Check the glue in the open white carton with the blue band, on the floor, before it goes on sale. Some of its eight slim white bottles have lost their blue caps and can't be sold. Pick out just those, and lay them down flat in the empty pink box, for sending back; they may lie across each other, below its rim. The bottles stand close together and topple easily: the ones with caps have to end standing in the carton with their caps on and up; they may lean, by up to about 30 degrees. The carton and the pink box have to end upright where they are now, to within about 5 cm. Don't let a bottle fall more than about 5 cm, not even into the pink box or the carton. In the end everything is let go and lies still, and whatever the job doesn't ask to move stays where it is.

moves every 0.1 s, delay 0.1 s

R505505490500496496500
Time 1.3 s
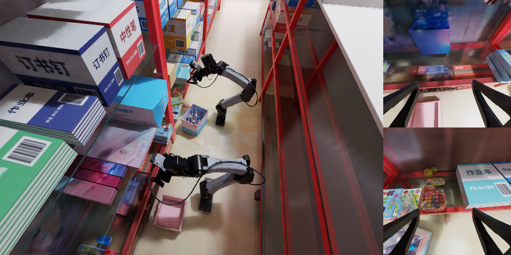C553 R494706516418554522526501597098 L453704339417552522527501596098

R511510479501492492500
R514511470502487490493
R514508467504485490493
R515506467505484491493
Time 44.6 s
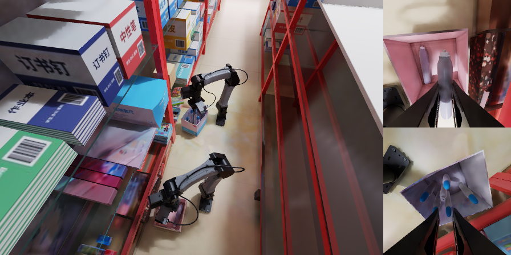C553 R507740466500600498418499443027 L467755307483598491406487530023

R501503505503499499500 L494492499500498503500
R501502503 L497496500
R501502501 L499498501
hold
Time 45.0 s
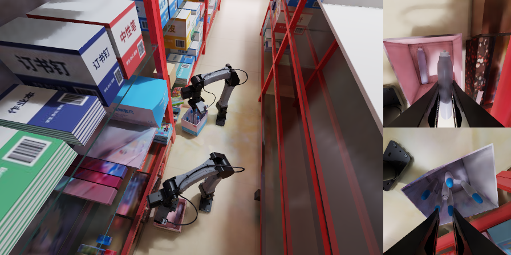C553 R507741468501600501418501442027 L465753306481598490405484528023

hold
hold
hold
R502510500 L500512499500501499500
R503520501500500498500 L500525497501500497500
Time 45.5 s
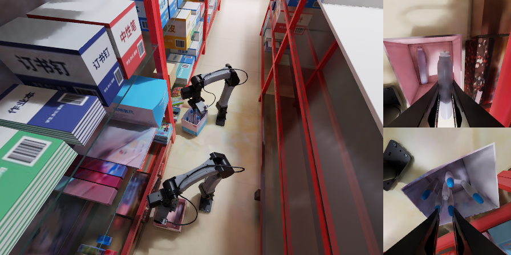C553 R507741468501600502418502442027 L465753306480598490405484528023

R503523501 L500539499501501496500
R502519501 L507550502503500494500
R500511500 L509538503502500494500
R500508500 L509533504502500495500
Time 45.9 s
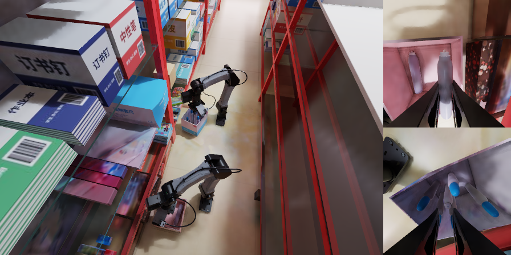C553 R508749469504600503419505442027 L462761305480597490405483528023

R498506500 L507531503501500497500
R499506500 L508534504501500496500
R499504499 L510529505502500495500
R499503499 L509525505501500496500
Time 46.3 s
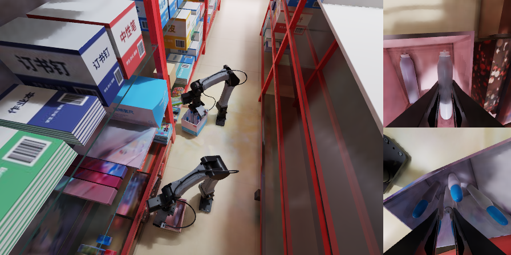C553 R508752469504600503419505442027 L461768305480597490405483527023

R498502499 L508523504501501497500
R498501499 L509522504501500496500
R498501499 L509521505501500496500
R498501499 L509520505501501496500
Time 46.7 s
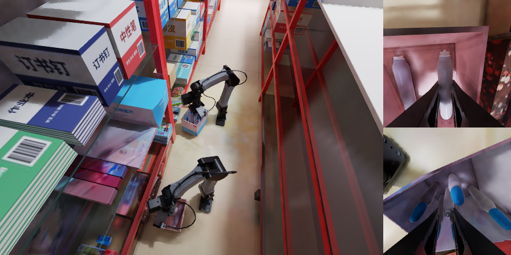C553 R508753469504600503419505442027 L461772304479597490405483527023

R498502499 L509520505501501496500
R498502499 L509518505501501496500
R498503499 L510516505501501497500
R498502499 L510514505501501497500
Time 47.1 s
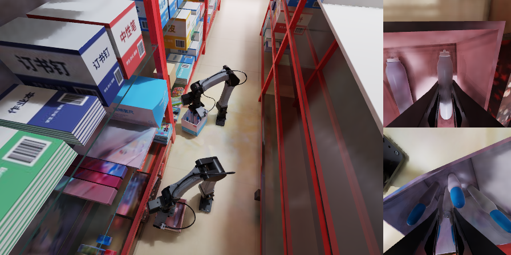C553 R508754469503600503419504442027 L460775304479597490405482527023

R498501499 L510513505501501496500
R498500499499501502495 L510511505501501496514
R498500499499501502495 L510511505501501496507
R499499499499501501490 L509510505501501497500
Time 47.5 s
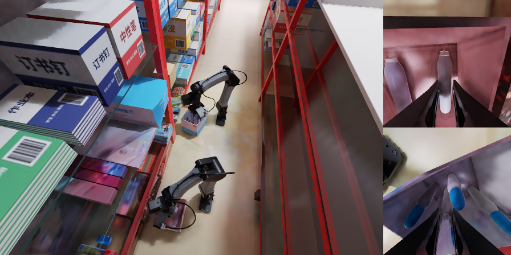C553 R508755469503600503419504442024 L461775304480597490405483527030

R499498499499501501490 L508509504
R499498499499500501490 L505506503
R498498499499501501495 L503503502
R499498499499500501495 L501502501
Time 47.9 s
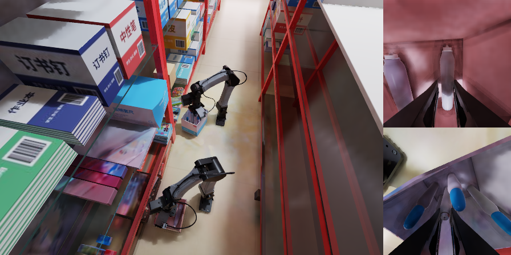C553 R508755469503600503419504442020 L463777305482598491405485527030

R499498499499500501495
R499498499499500501505
hold
hold
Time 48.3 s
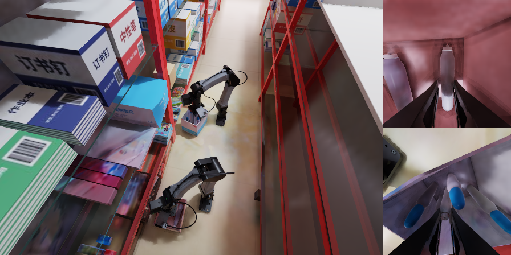C553 R508755469502600502418503442020 L463778305482598491405485527030

hold
R499491499498500503500 L494487497498500503500
R499482499497500506500 L488474493497500507500
R500477499497500508500 L489459493497500507500
R499475499497500509500 L488446491497500508500
R500475500497500508500 L488440490496500508500
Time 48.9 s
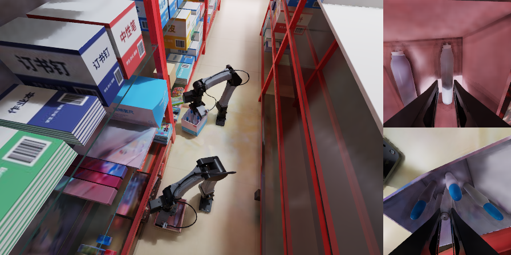C553 R508751469495600499418496442020 L463773306482598491405485527030

R500481499498500506500 L488454491496500507500
R502480500497500506500 L491455495496502507500
R505479501497500507500 L496453500497504505500
R505476501497500509500 L496447502496505506500
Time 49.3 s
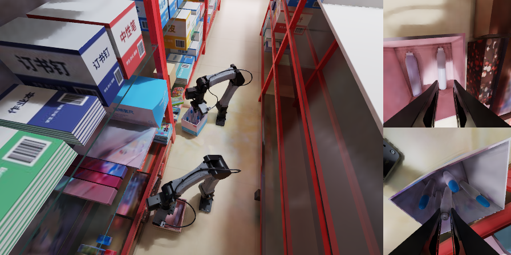C553 R509745469487599496419488443020 L463760306481598491406484529030

R506471502496500511500 L493454513495511508500
R508469502496500512500 L494465526494516508500
R510465503495500513500 L497472534494520506500
R510463503495500514500 L499474535494520505500
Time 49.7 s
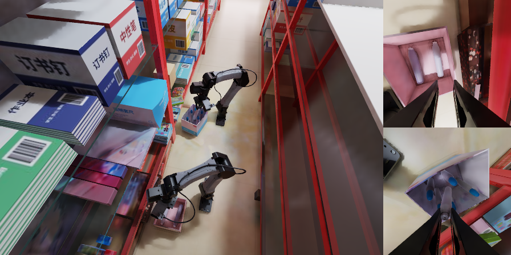C553 R512737470476597492421476444020 L462751312475597491411481541030

R508460502496500511500 L500476533493520505500
R507457502497500508500 L501476531493519505500
R503465501498500505500 L500479519494513505500
R502466497498499502500 L501478519494513506500
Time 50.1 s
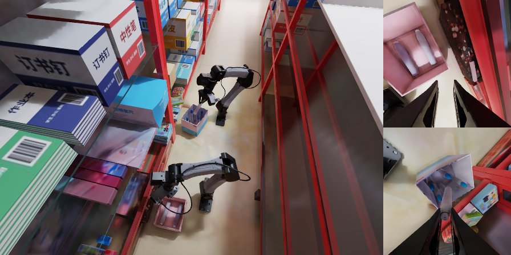C553 R515723472463592488425463445020 L464747327472596495425481564030

R502463494498499500500 L502476523494515506500
R500469493 L501477518495513506500
R499482484494497498500 L501475519495514507500
R502492474492495494500 L504474524494517508500
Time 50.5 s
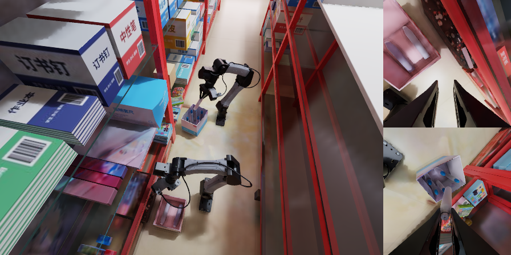C553 R516714471462592486426461446020 L465745334470595497436482575030

R503497466489494492500 L508471531494521509500
R504500463488494491500 L510469531494521509500
R504501462487495491500 L511469529495521509500
R503500460486495491500 L512469528495521510500
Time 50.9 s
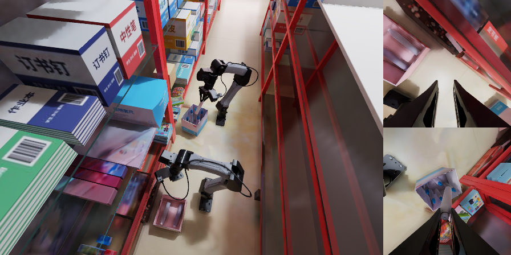C553 R517714462471592474426462444020 L471740348466594502461484591030

R504501460486495491500 L514470527496521510500
R505502460486494490500 L516470527497521510500
R506504460487494489500 L517470525497521510500
R507506461487494488500 L517471525498521511500
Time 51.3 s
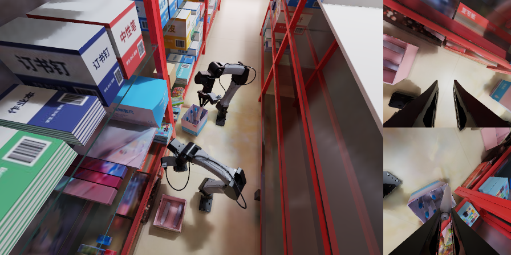C553 R516714450479590461427459445020 L478735359463593508488486598030

R508508461488494488500 L518471524499521511500
R510508461488493487500 L519472522499521511500
R510508461488493487500 L520473521499521511500
R510508461488493487500 L520474520500521511500
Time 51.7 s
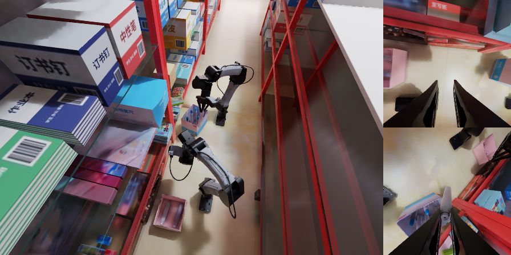C553 R516715441487586450427458446020 L485731367461591516514488598030

R511508462488493486500 L521474519501521510500
R512507462488493486500 L522474518502521510500
R512508462488493486500 L523476516502521510500
R513507462488493486500 L524477514503521510500
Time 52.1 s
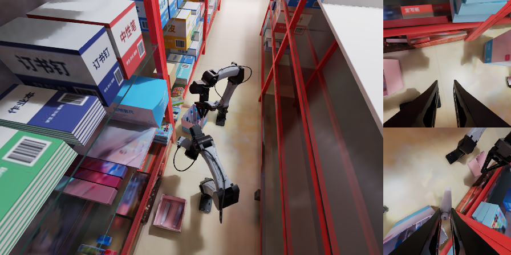C553 R516717429497579439428456446020 L495727376462589526541491591030

R514508463489492485500 L524478511503521510505
R514508463489492485500 L525478510504521510505
R514508463489492485500 L526480508505521509508
R514507464490492485500 L526481506505521509506
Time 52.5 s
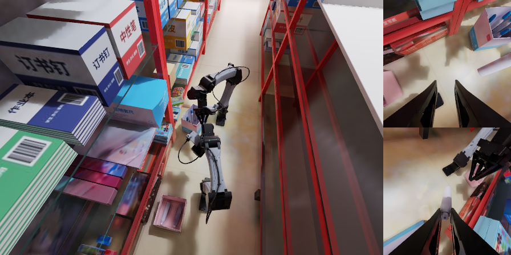C553 R517718418507570429428455447020 L506725381465586537565494576035

R515507464490492484500 L527483504505521509509
R515508464490492484500 L528485503505521509507
R516508465490492484500 L527487502505521508510
R516508466490492484500 L527489501505520508507
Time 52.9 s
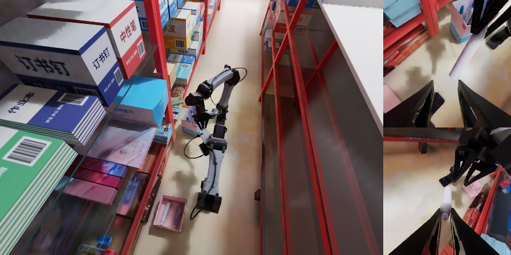C553 R517719407517560422428454449020 L519723383473583548584496554047

R515507477494493486500 L519498506505517507500
R515507488499495488500 L510505511504512506500
R513505494500496491500 L502507509503507506500
R511504495501497494500 L498507507501505505495
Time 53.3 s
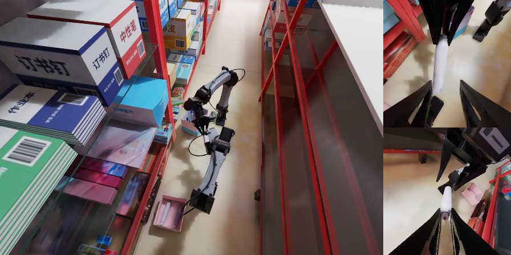C553 R519720401525552419426456449020 L527724386479580556593498537052

R510505496501497495500 L495506507501502503495
R509505496501497495500 L493506506
R507503496500498496500 L494505506
R504502498500499497500 L494505504
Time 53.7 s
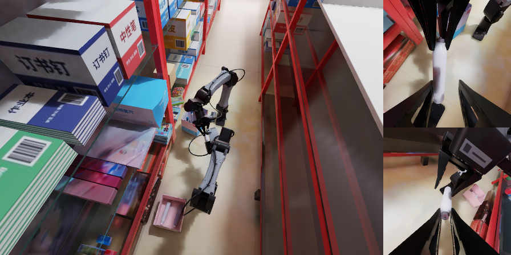C553 R521721400529552419426459447020 L527727389479579557594501533048

R502502499 L495504504
R501502500 L495505504
L495505505
L495502503
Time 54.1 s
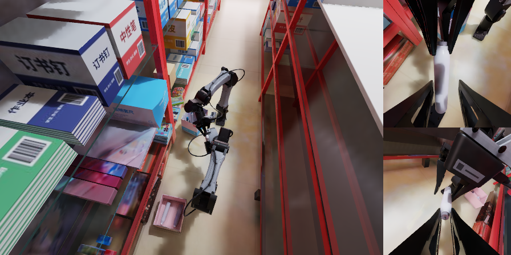C553 R522721400530551419425460447020 L526729390479579558594501533048

L496500501
L497498500
L496498500
L496498500
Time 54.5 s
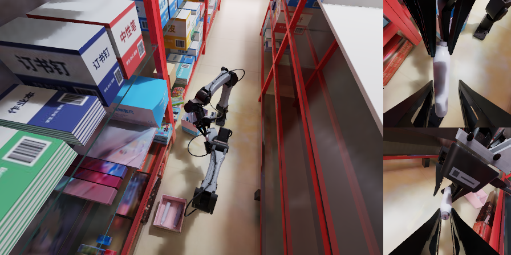C553 R522721400530551419425460447020 L526730390479579557595501533048

L496498500
L497498500
L498498500
hold
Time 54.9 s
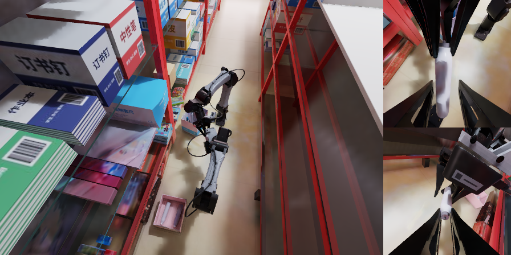C553 R522721400530551419425460447020 L525730391479579557594501533048

hold
hold
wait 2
L500500500500500500495
L500500500501500500495
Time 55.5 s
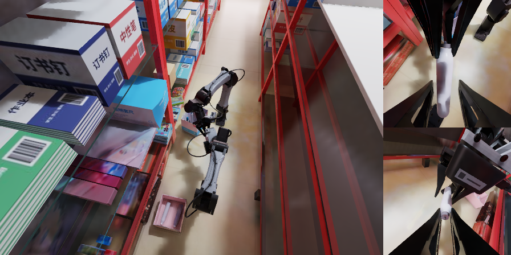C553 R522721400530551419425460447020 L525730391479579558594501533045

L500500500500500500490
L500500500500500501490
L500500500500500501490
L500500500500500501490
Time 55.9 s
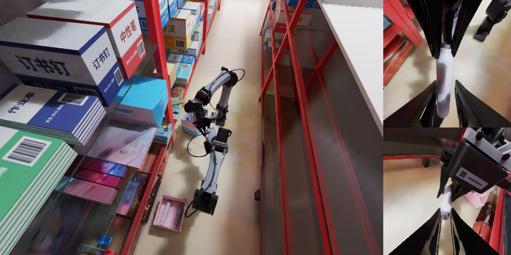C553 R522721400530551419425460447020 L525730391479579558594500533032

L500500500500500501490
L500501500500500500490
R498500500 L501500500500500500490
R498500500 L501501500500500500495
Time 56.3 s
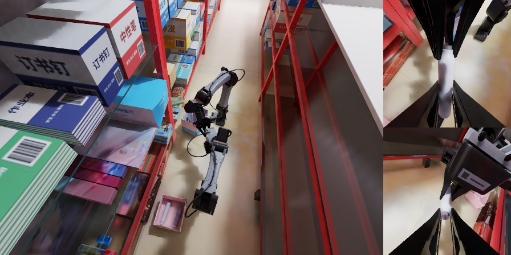C553 R522721400530551420425460447020 L525730391478578558594501533024

R498500500 L500500500500499500495
R498499501500500501514 L500500500500499499495
R498499501500500501512 L500500500500499499505
R496495507500500501507 L499504491500498499500
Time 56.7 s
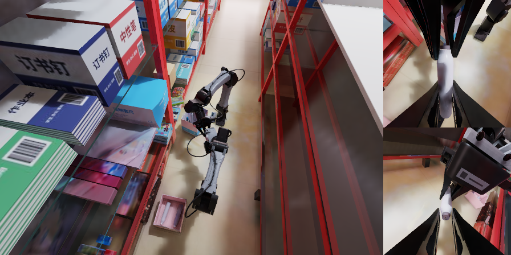C553 R522721400530551420425460447032 L525730391478579558594501533023

R495492512 L498507483499497500500
R493489518500503500500 L487507481499490499500
R491483520498506500500 L475504486499483498500
R494483522498511499500 L467504489498477497500
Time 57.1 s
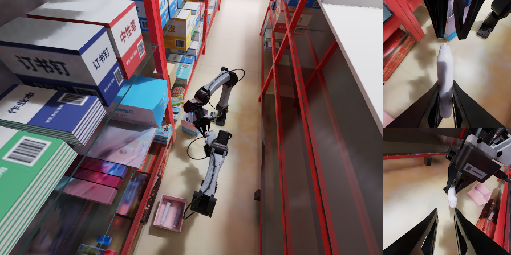C553 R521723403530554421423464447032 L523732386477580555593500538023

R498485523500514497500 L463505488497475497500
R500494524502517494500 L464504488497475497500
R497500523504520492500 L465504487497476497500
R496503524505521491506 L467504486498476496500
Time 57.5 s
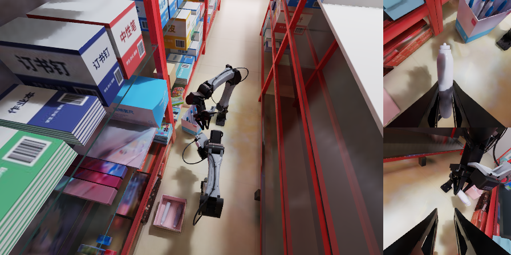C553 R520718411518552417416465459032 L510734382464582544576499565023

R495503524506522491506 L468504486498477495500
R494503524505522491505 L471504484498477495500
R494503524505522491500 L473504482498478494500
R494504524505523491500 L474503481498478494500
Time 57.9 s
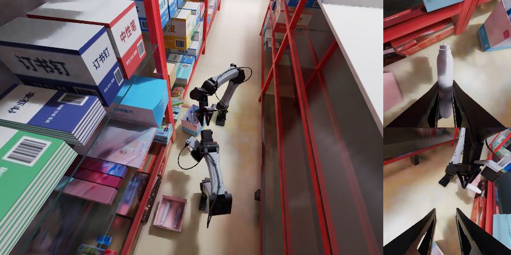C553 R520718417507555417408471474038 L500736377457585532558499582023

R494504525505523491500 L475502480499477494500
R495506526506523490500 L477501479500477494500
R495506526506523490500 L478500478501477494500
R495507526506523490505 L479499477502477494500
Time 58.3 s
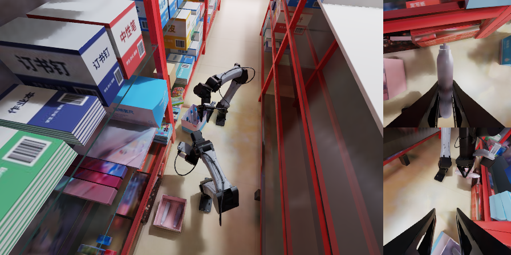C553 R519718424493558419403478492039 L491739370456588516533500594023

R494507526505523490505 L479499477502478494500
R494507527505523491500 L480498476502478495500
R494507527505523491500 L481498476502478495500
R495506527505523491500 L482498476503478495500
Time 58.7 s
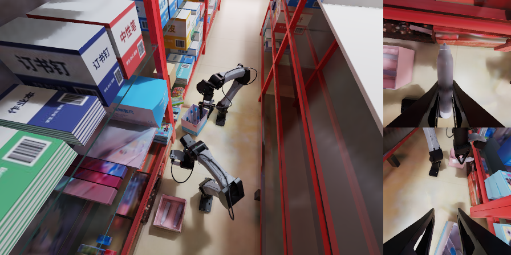C553 R519718431482562424402485512043 L484741360459591502506500600023

R495506527505523491500 L483497476504478495500
R494505527505523491505 L484497475504478496500
R494504527505523492505 L484496474504478496500
R494501526505523493505 L484496474504478496500
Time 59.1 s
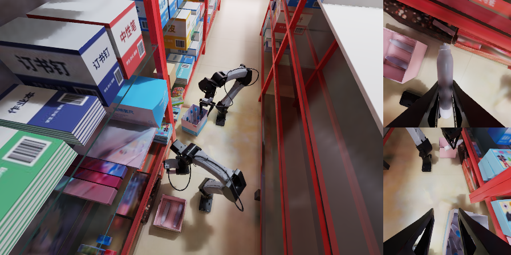C553 R518720438473568432405493531047 L478743350465593492478501598023

R494498526504523494500 L485497473505478497500
R493495527504524495500 L486497473505478497500
R492492527503524497500 L487498472505478498500
R493492527503524497500 L487498472505478498500
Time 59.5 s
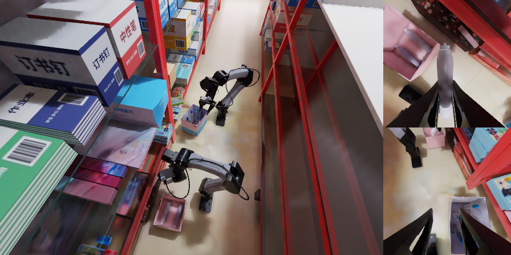C553 R518722445466575443413498549050 L474746339474595484453502588023

R493492528503523496500 L488498471506477499500
R493492528503523496505 L488498470506477500500
R493491527503523497505 L489499469506477500500
R494493527504523497500 L490499468506478500500
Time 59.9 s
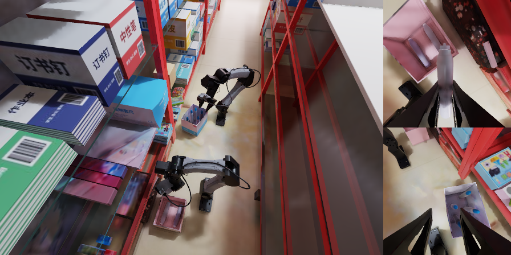C553 R517722453460580454425501566054 L473748328485597481430503571023

R495493528504523497500 L491500467505478501500
R494493526504522497500 L491499469505480502500
R494493524503520498500 L492498473505482502500
R494494520503518498500 L492497478504485502500
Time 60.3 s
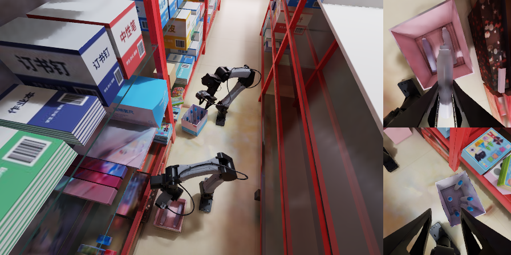C553 R517722459457584465439502579055 L473752317494598482414504551023

R496494515502513499500 L491494486503491503500
R496493513502511500506 L490494488502492504500
R496494513502510500506 L490493488502493504500
R497494512502509500500 L491494487502492503500
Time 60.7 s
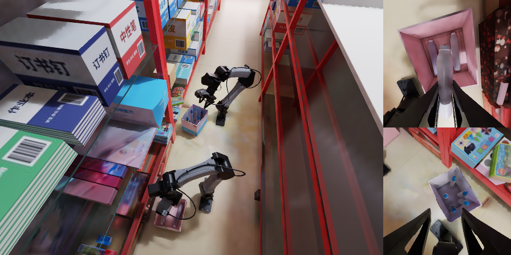C553 R517722463456585472448502586059 L473753312497599484409504540023

R497494511502509500500 L491494489502493503500
R497493511501508500500 L491494490502494504500
R497493511501508500500 L491493490501494504500
R498494510501507500500 L491493489501494504500
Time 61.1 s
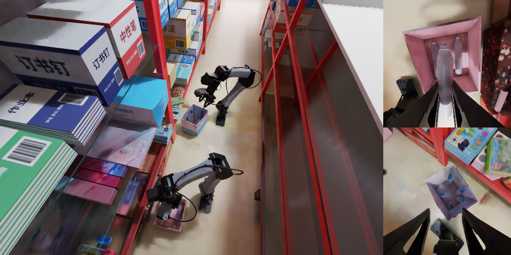C553 R516722465456587476454502589060 L473754308500599485406505534023

R498494509502506500500 L490493490501495504500
R498494508501505501500 L490493492501497504500
R497493506501505501500 L490492495501498504500
R498493505501504501500 L491491497501499504500
